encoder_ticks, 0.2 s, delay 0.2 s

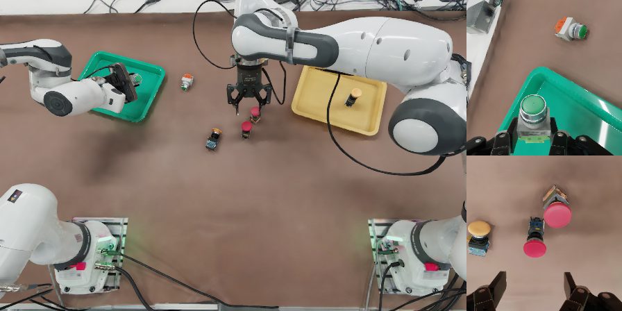R joints 35 49 13 -65 11 92 44, 412 -9 143, -52 0 -85, -1 -100 1, 68. L joints 70 49 -67 -134 144 157 -35, 579 421 96, 69 -23 -69, -72 -29 -63, 36. Camera -12 32 936, 33 2 -95, 0 -100 -2
2441,2606,2198,1304,2172,3093,2551,68,2843,2610,1289,518,3688,3836,1648,36

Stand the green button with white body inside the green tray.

2470,2654,2214,1362,2235,3128,2673,68,2913,2748,1266,554,3697,3822,1544,0
